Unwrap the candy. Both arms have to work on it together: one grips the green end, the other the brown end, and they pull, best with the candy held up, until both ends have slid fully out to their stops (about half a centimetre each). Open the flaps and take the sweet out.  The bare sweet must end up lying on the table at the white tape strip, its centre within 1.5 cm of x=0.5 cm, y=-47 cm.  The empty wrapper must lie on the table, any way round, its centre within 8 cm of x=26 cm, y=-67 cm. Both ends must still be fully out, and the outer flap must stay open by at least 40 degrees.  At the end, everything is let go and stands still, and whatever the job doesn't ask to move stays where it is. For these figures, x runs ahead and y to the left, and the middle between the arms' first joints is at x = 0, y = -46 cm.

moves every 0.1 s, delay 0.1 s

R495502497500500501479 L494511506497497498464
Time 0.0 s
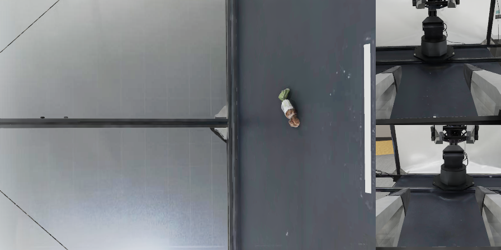C670 R426475286514491401401501486063 L429481202493497600600501507063

R493509495502498503479 L495511506497497498464
R492511495502499504488 L497508503498499498477
R489518492504497508500 L495512506498497496495
R493515494503496506500 L495511506498497497500
R486521491505496508500 L491518509496496496500
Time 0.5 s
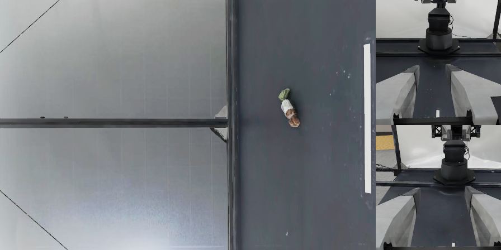C670 R422479283516495401401500484042 L426486205487502599599499513027

R484527488506494509500 L490523512495495495500
R480532486507493509500 L486528515494493494500
R479530485507493508500 L484530515493492493500
R479527484506493507500 L484529515493492493500
R479524483505493507500 L483528515494492494500
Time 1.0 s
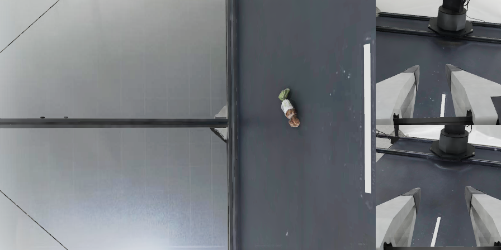C670 R414495278526510404404491473042 L421499210480515597597492522027

R479523484505493508500 L483525516495492495500
R477523483505494508500 L483522517495491494500
R477524483505494508500 L483521517495491494500
R477524483505494508500 L483521517496492494500
R476524483505494508500 L482521518496492494500
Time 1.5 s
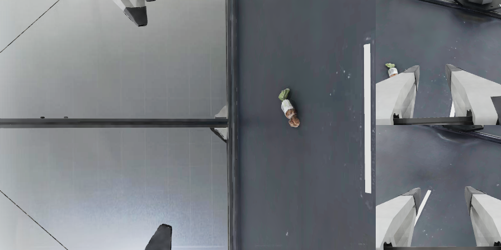C670 R405509271534524409409486462042 L415514216470529591593487535027

R475524483504494508500 L482521518496491494500
R476524483504494509500 L483520518496492494500
R476524483505494509500 L483522517495492494500
R475524483505494509500 L482521518496492494500
R475524483505494509500 L483522518496491494500
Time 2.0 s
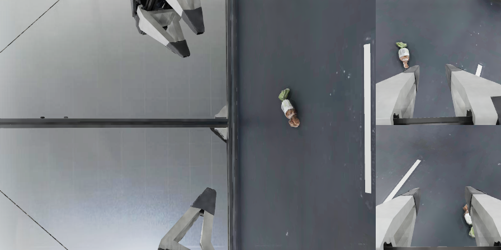C670 R397522265540536416414482452042 L408526222463540584587484546027

R474524483505494509500 L483521518496491494500
R474524482505494509500 L483522518495492494500
R476521483504494509500 L484519517496493495500
R482511487502496507500 L488510512498494497500
R484507489501497506500 L490507511499496497500
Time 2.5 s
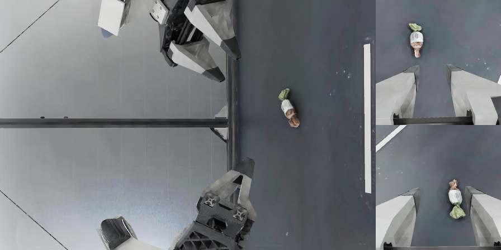C670 R388536259544549424422479441042 L402539227458552574580482558027

R485506490501498505500 L491505511499496497500
R486505490501498505500 L490505510499496498500
R487502491501499505500 L492502510500496498500
R488499491500499504500 L493500509500497499500
R490497492499499504500 L494498507
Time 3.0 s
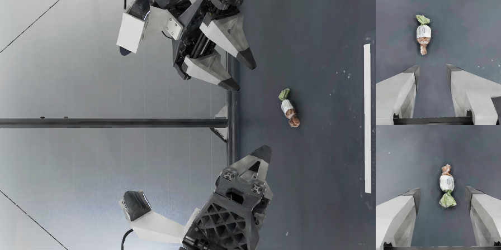C670 R383544256545555430426478436042 L399546231456558569575482563027

R491496493499499503500 L494496507501498499500
R492495493499500503500 L495496507
R492495493499500503500 L494496507501498499500
R491495493499500504500 L495496507
R493493493498500503500 L496493506
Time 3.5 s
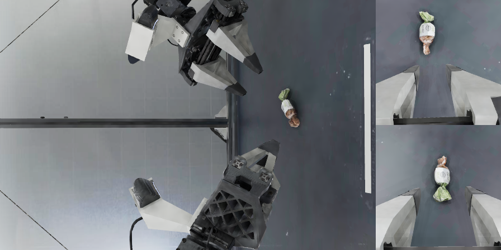C670 R381547255545558432428478434042 L398549232456561566573482565027

R495490495498500502500 L497491505
R496489496498501502500 L497489505503499500500
R497488495497501502500 L497490504
R497488495497500502500 L497489505503499501500
R496488495497501502500 L498489505503500501500
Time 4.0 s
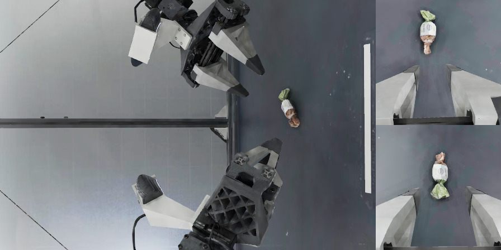C670 R380547254545558432428478434042 L398549232456561566573482566027

R496487495497501502500 L497489505503500501500
R497487495497500502500 L498489504
R496488495497501502500 L498489504503500501500
R497487496497501502500 L498489504503500501500
R498488496497501502500 L498489505503500501500
R497488496497501502500 L498490504
R497487496497500502500 L498489505503500501500
R497488496497500502500 L498489504503500501500
R498487496497500502500 L498489504503500501500
R497488496497501502500 L498489505503500501500
R497488496497501502500 L498489504503500501500
R497487495497500502500 L498489505503500501500
R497487496497500502500 L498489505503500501500
R497488496497501502500 L498489504503500501500
R497488496497501502500 L498489505503500501500
R497488496497501502500 L498489504503500501500
R497488496497501502500 L498489504503500501500
R497488496497501502500 L498489504503500501500
R497487496497500502500 L498489504503500501500
R498490496497500502500 L496490506503500501500
R499491494497500502500 L495492508503500501500
R499492493497501502500 L493492510503500501500
R499492493497501502500 L492493510503499500500
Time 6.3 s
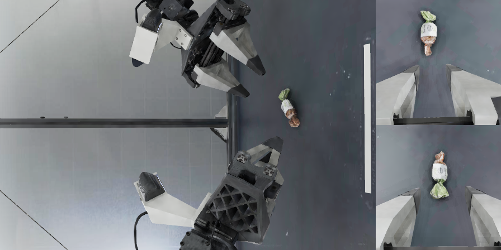C670 R380548254544558432428478434042 L397550233456561566573483566027

R500493493497500502500 L493492511504499500500
R501493492497500502500 L493493510503499500500
R502492492497500502500 L493493511503500501500
R502492491497500502500 L493493511503500501500
R501492491497500502500 L493493510503500501500
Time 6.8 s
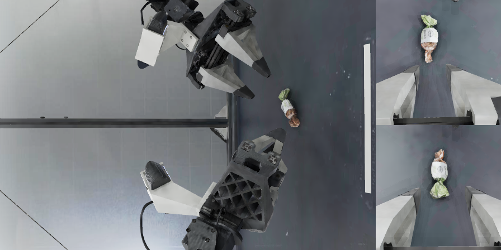C670 R380550253544559432427479435042 L395552235456561565573482566027

R501492491497499502500 L493492511504500501500
R501492491497499502500 L493492510504500500500
R501492491497499502500 L492492510503500501500
R501492491496500502500 L492491511503500501500
R501492491496500502500 L492492511503499501500
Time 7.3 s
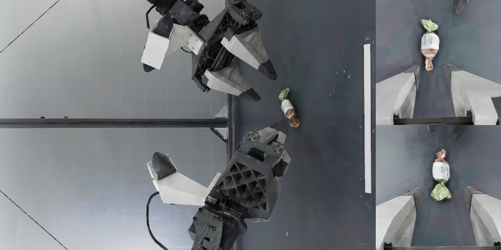C670 R381552252544558432428479434042 L393554238456561565573482566027

R501491491497500502500 L492492511503499501500
R501492491497500502500 L493492510503500501500
R501492491497500503500 L492492510503500501500
R500491491497500503500 L492491511504500501500
R501491491497500502500 L493492511504500500500
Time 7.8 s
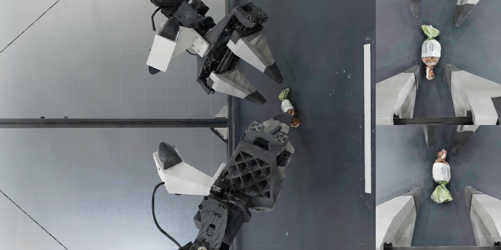C670 R382554251544559432427479435042 L391556240456561565573482566027

R501492491497500502500 L492491511503500501500
R501491492496499502500 L494491509503500501500
R499489492496499502500 L496491506503499501500
R499487493496500502500 L497491505503499501500
R499487493497500502500 L497490506504500501500
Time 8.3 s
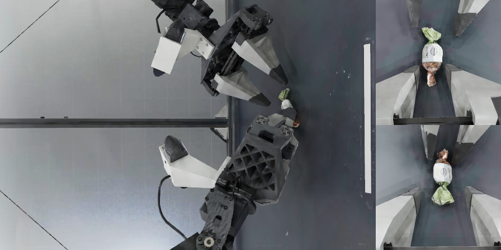C670 R382555251544558432427479435042 L389558241456562565573482566027

R500487494497500502500 L498490506504500501500
R500500500500500500500 L500500500500500500500
L500500500
R499496499 L501498500
R498491497 L501497499
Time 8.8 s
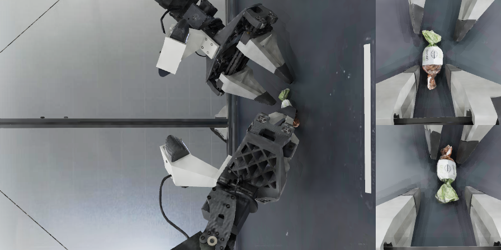C670 R383557251545559433427480434042 L389558242455560566573483566026

R498491497 L501496499
R499492497 L501495499
R498492497 L502494500
R499492497 L502494499
R497491497 L502494500
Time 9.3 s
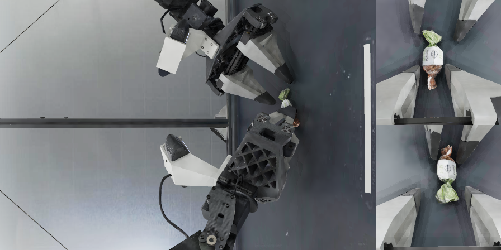C670 R383557251545559433427480434042 L389558242455561565573483566026

R499492497 L502494500
R498492497 L501494500
R498491497 L502494499
R498491497 L502494499
R498492497 L501494500
R498492497 L501494500
R497491497 L502494499
R498491497 L502494500
R498492497 L501494500
R499492497 L502494499
R498492497 L502494500
R498492497 L501494500
R498492497 L501494500
R498492497 L502494499
R498492497 L502494499
R498492497 L503494500
R498492498 L502494499
R499494498 L502494500
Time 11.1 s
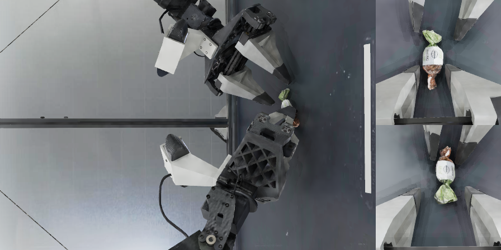C670 R383556251545559432428479434042 L389558242455561565573483566026

R499497499 L502494499
R499498499 L502494500
R499498499 L501494500
R500498499 L502494499
R499498499 L502494499
R499498499 L502494500
R499498499 L501494500
R499498499 L502494500
R499498499 L502494500501500500495
R499497498 L502494501501500500495
R499497498 L502494500501501499490
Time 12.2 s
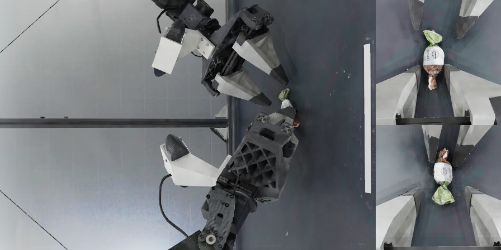C670 R382555251544558432427479435042 L389558242455561565572483567022

R500498499 L503494500501501499490
L502494501501501500491
R500499499 L503493501501500500493
L503494501501500500494
L503493501502501500495
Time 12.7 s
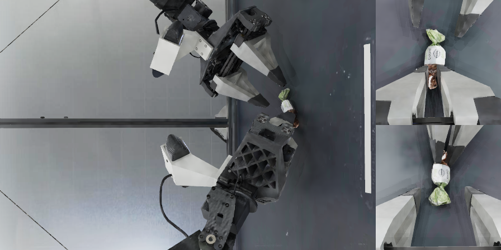C670 R382555250544558432427479435042 L388558241455562565572483567006

L504490502502501500495
L503487501501501500495
L503485501501501500495
L503482502502501500505
L503480502
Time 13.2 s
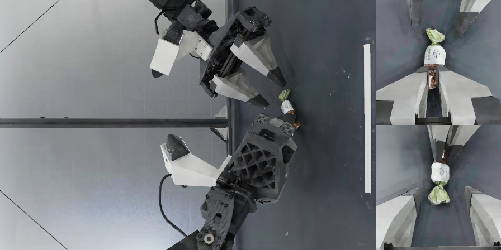C670 R382555250544558432427479435042 L389558241456563564573483567006

L501478503503500501500
L501480503503500501500
L502482503503501501500
L502482504504501501500
L501482504504501501500
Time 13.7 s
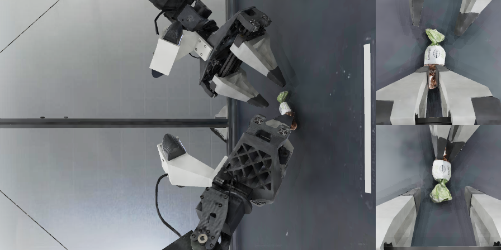C670 R382555250544558432427479435042 L389557241456563563572484567006

L502483504504501501500
L501482504504500501500
L501483504504500501500
L501483504504500501500
L501482504504500501500
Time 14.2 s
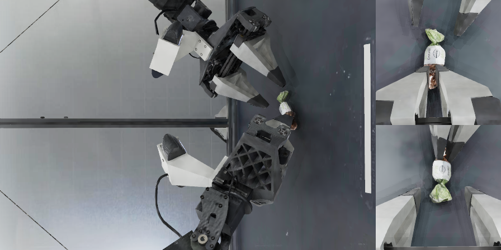C670 R382555250544558432427479435042 L389557241456563564572483567006

L501482504504501501500
L501483504504501501500
L501482504504501501500
L500483503504500501500
L500483503503500501500
